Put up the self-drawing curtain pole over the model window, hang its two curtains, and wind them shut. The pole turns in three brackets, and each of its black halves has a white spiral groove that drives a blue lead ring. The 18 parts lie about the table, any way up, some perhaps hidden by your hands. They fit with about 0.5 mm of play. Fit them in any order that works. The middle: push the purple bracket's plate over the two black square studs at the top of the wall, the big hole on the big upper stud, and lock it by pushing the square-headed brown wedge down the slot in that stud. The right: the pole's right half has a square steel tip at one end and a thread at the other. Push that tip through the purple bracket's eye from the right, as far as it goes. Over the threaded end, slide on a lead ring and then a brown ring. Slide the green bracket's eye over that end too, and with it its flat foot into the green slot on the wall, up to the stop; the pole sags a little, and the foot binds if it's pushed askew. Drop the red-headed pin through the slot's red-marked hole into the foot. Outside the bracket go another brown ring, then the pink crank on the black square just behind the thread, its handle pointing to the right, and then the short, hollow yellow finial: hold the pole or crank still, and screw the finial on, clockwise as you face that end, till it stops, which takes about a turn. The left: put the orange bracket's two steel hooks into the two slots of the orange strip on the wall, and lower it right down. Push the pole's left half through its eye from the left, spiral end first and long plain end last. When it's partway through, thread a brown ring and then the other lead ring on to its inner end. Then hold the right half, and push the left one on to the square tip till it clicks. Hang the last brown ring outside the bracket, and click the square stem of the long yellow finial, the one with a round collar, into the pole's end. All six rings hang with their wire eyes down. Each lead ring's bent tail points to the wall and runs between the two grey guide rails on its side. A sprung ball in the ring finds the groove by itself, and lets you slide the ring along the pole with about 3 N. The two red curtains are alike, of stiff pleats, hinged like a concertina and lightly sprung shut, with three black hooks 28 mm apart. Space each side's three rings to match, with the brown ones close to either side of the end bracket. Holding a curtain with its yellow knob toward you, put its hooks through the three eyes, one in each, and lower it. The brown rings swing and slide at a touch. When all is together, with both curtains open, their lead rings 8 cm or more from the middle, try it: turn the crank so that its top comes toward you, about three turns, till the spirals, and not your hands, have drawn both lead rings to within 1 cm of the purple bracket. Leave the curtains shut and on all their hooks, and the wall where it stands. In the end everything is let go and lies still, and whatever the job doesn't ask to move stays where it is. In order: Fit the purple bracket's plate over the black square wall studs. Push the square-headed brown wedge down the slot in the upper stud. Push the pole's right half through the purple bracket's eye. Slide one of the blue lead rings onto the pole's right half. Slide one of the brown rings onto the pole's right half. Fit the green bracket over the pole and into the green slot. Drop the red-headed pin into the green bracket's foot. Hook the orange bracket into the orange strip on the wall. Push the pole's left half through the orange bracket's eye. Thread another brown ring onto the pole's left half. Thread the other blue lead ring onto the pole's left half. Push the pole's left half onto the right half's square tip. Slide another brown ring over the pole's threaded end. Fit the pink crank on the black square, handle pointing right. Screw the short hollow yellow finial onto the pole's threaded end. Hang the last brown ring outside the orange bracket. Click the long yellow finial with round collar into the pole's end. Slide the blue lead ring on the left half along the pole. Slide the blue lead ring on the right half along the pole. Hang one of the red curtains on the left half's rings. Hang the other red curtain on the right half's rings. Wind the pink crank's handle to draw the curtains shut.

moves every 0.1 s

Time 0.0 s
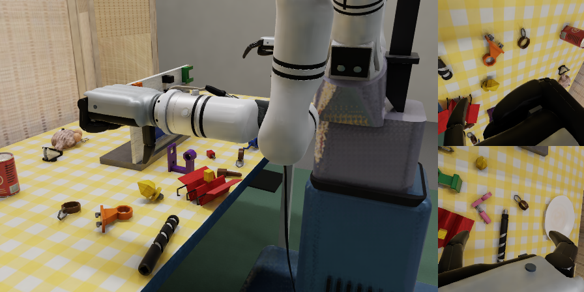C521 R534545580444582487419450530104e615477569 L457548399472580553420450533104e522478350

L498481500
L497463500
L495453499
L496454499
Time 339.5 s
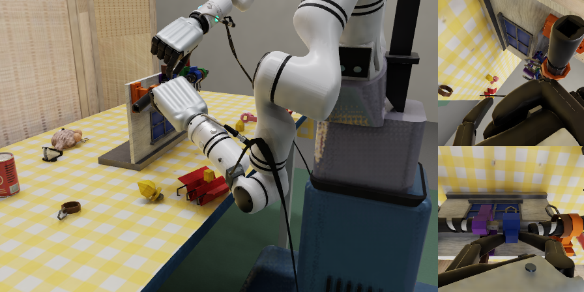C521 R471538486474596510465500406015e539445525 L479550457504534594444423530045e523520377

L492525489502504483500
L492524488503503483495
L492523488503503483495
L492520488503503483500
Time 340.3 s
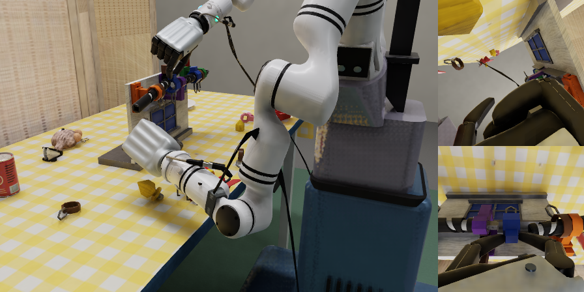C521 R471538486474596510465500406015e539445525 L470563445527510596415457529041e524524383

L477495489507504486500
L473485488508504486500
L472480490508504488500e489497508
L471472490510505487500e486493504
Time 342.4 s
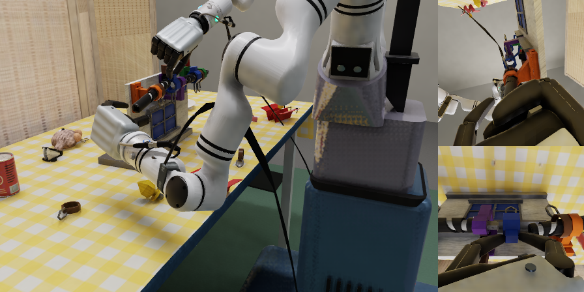C521 R471538486474596510465500406015e539445525 L456548446535479591407479531041e513515381

L501498504
L503499506
L502498505
L500498503500499500487
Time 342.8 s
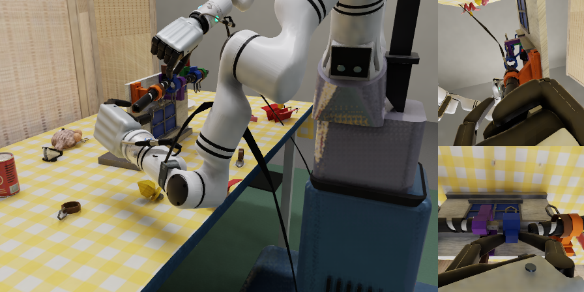C521 R471538486474596510465500406015e539445525 L457548448536479591407479531037e512514381

L500498502500499500487
L500499501500500500472
L499500499500500500477
L499500499500500501484
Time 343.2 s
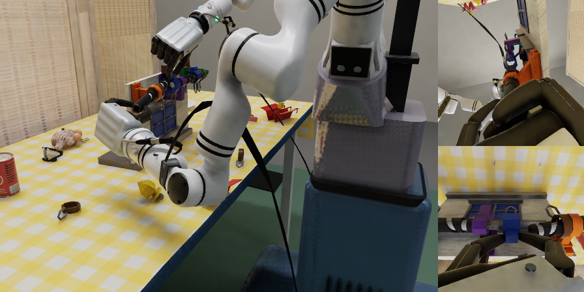C521 R471538486474596510465500406015e539445525 L457548449536479591408479532022e512513380

L499500499500499501484
L499500499500499500484
hold
L499500498
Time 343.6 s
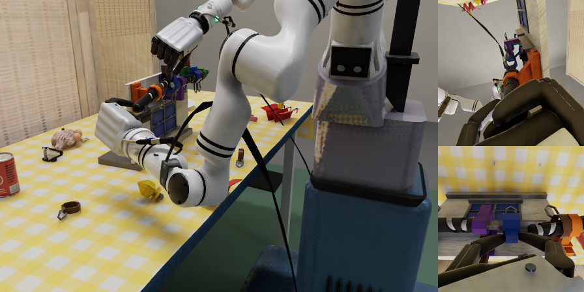C521 R471538486474596510465500406015e539445525 L457548449536479591408478531022e512514380

L499500498
L499500498
L499500498
L499500498
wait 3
L499498499497500502490
L499496499494500504490
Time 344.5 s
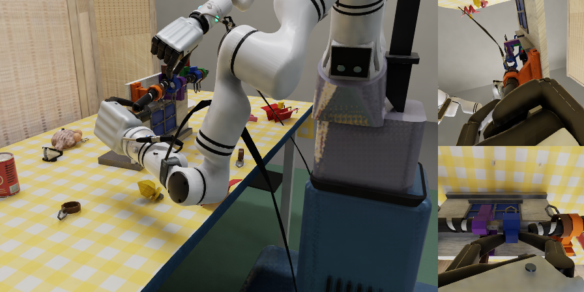C521 R471538486474596510465500406016e539445525 L457547449536483592408477532022e511512379

L499496499494500504490
L499496499494500504490
L500495499494500504490
L500495499494500504490
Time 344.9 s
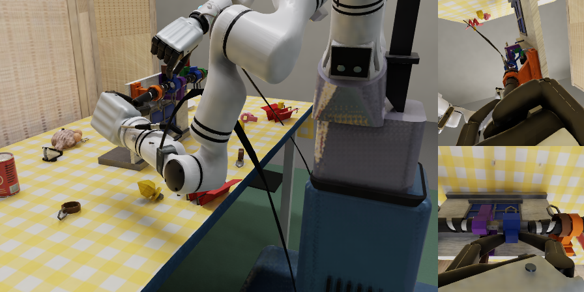C521 R471538486474596510465500406016e539445525 L457545448536493593410474533022e509505374

L500495499494500504490
L500495499494500504490
L500497499496500502490
hold
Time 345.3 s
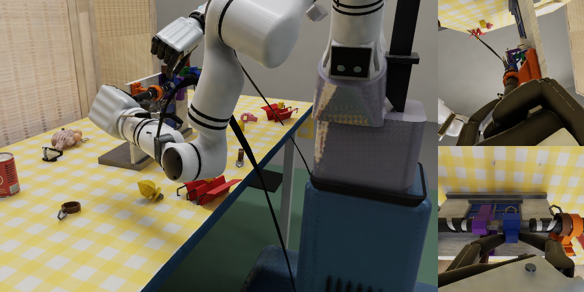C521 R471538486474596510465500406016e539445525 L457544448536501593411472535022e507501371

hold
hold
hold
R498500497
R496501493
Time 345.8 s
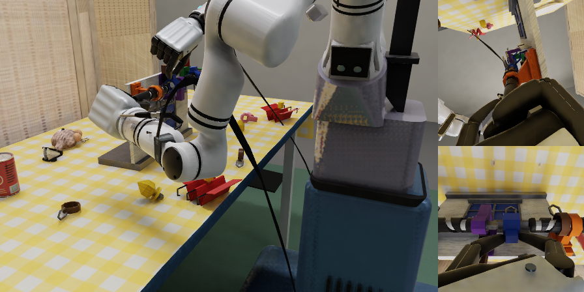C521 R471538485474596510465500406016e539446524 L457544448536501593411472535022e507500371

R496501493
R498501494
R498500496
R498499496
